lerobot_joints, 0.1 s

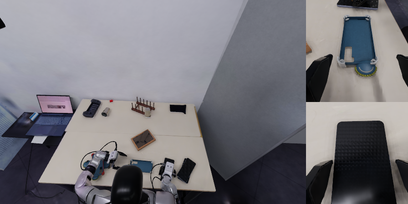R joints 11 -21 6 -42 52 47 -49, 230 -207 20, 73 -23 -65, -30 -95 0, 81. L joints -40 60 -41 22 -42 -14 -79, 256 106 83, -10 -91 -41, -99 11 0, 82. Camera -101 -68 1036, 70 -3 -71, -2 -100 2
{"right_j1.pos": 11.0, "right_j2.pos": -20.9, "right_j3.pos": 5.9, "right_j4.pos": -42.0, "right_j5.pos": 51.6, "right_j6.pos": 46.5, "right_j7.pos": -49.4, "right_grip.pos": 98, "left_j1.pos": -39.7, "left_j2.pos": 60.4, "left_j3.pos": -40.5, "left_j4.pos": 21.8, "left_j5.pos": -42.5, "left_j6.pos": -13.9, "left_j7.pos": -78.6, "left_grip.pos": 99}

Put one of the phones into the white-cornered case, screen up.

{"right_j1.pos": 10.6, "right_j2.pos": -20.8, "right_j3.pos": 6.3, "right_j4.pos": -40.3, "right_j5.pos": 51.2, "right_j6.pos": 45.6, "right_j7.pos": -48.3, "right_grip.pos": 100, "left_j1.pos": -39.7, "left_j2.pos": 60.4, "left_j3.pos": -40.5, "left_j4.pos": 21.8, "left_j5.pos": -42.5, "left_j6.pos": -13.9, "left_j7.pos": -78.6, "left_grip.pos": 100}
